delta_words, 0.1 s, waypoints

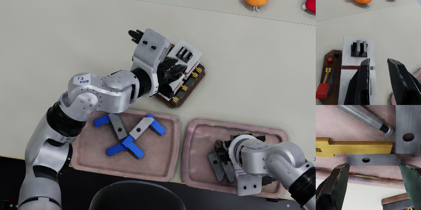R 161 900 147, -5 95 32, -99 0 -16, 60. L 39 785 279, 67 56 49, 73 -34 -60, 21. Camera 916, 0 97 25, 100 0 0

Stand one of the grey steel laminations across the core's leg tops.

R left 1 up 4 near 1 tipnear 1 close 41 L down 1 near 1 tipaway 0 close 1
